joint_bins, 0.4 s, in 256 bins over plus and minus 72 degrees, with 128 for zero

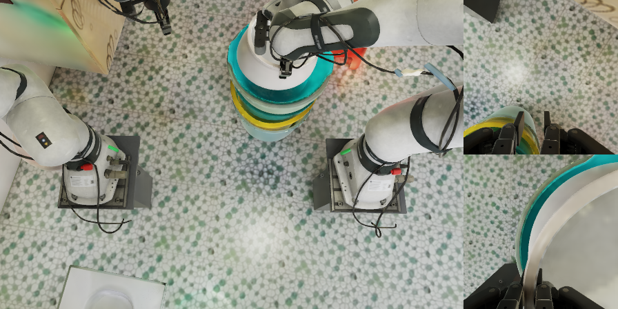R joints 25 -20 23 -158 19 133 -53, 223 -156 589, -15 1 -99, 98 -9 -15, 12. L joints -51 -10 20 -149 5 140 -147, 367 199 600, 0 1 -100, 93 36 0, 28. Camera -274 -15 1457, 27 1 -96, 1 -100 0

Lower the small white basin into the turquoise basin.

126 150 130 125 125 153 129 0 128 128 128 128 128 128 128 81
